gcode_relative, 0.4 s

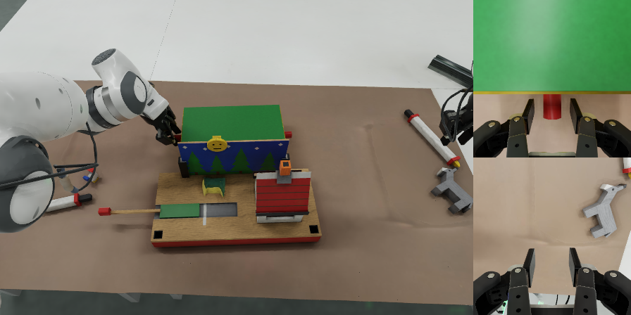R 462 -509 264, 0 0 -100, 7 -100 0, 40. L 617 209 48, 3 -36 -93, -100 -8 0, 49. Camera -2 -10 827, 57 2 -82, 4 -100 0

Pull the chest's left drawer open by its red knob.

T1 G91 G1 X0.0 Y0.0 Z0.0 A0.0 B0.0 C0.0 S40.4
T2 G91 G1 X-0.1 Y0.1 Z-0.1 A0.0 B0.0 C0.0 S44.3
